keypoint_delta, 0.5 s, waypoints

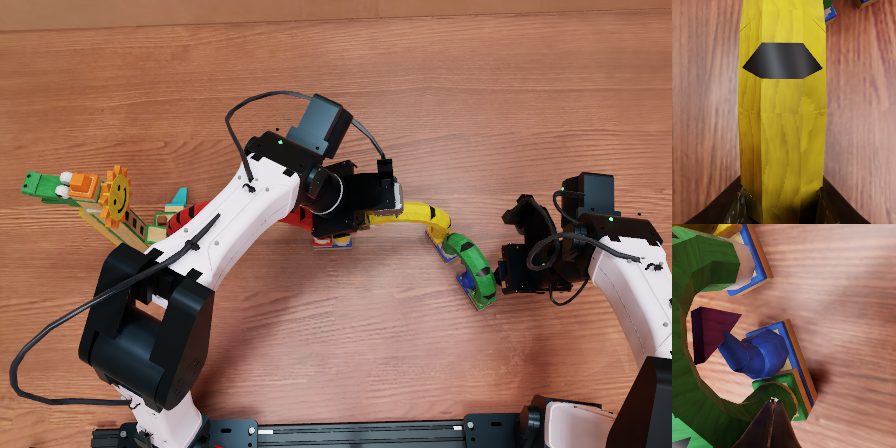R 234 834 215, -39 92 9, 92 38 9, 0. L 28 796 298, 50 87 1, 3 0 -100, 28. Camera 908, -1 94 34, 100 1 0

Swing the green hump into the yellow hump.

R432506457496496519494495526 L500509499496502525498502468
